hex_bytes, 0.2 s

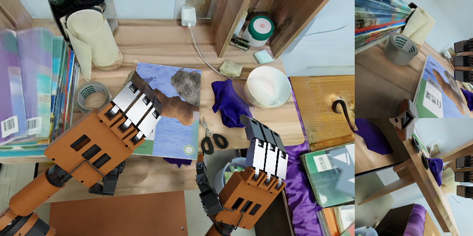R 168 585 104, -32 71 63, -92 -8 -38, 114, tips -129 -35 145, -226 -162 111, -203 -195 108, -176 -221 95. L -100 552 160, -20 87 46, 5 -46 89, 115, tips -127 42 142, -206 170 113, -183 202 110, -153 225 99. Camera 601, 8 94 34, 100 -9 0

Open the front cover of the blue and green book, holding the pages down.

8008008008008008000008027F47FA80080080080080080080080080081184176E8008008000E38017F1808800800800800800800800800800
